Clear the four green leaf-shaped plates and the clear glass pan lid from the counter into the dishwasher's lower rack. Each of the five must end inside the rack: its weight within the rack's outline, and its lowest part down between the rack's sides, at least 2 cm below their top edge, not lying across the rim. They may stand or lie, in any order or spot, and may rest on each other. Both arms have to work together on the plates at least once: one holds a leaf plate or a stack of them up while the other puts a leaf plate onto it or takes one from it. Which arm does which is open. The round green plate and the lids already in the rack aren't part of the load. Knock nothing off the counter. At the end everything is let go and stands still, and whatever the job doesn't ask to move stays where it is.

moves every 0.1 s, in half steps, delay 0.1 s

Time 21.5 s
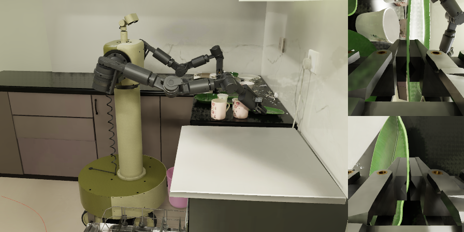C521 R625643645570562537472570435003e497600596 L570622711487532406490405470002e514614800

R498446500521502492498
R500464500512502495499
R500494498
hold
hold
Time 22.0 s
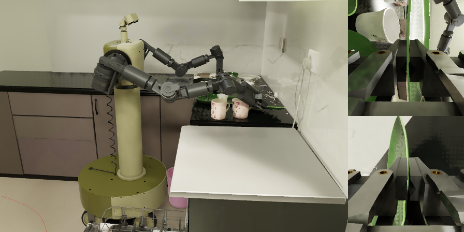C521 R625635645573554542475578443002e495604590 L570622711487532406490405470002e514614800

hold
hold
R498480500502500498499
R498462498504500498499
R496442496506500497499
R492424497508500497499
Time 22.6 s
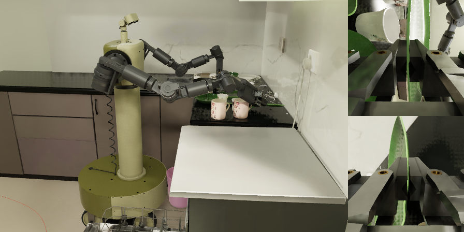C521 R624630645573553544476579444002e495603589 L570622711487532406490405470002e514614800

R494436499506500497499
R496454498504500498499
R498468498506500499499
R500474498510500499499
R494466503514498497499
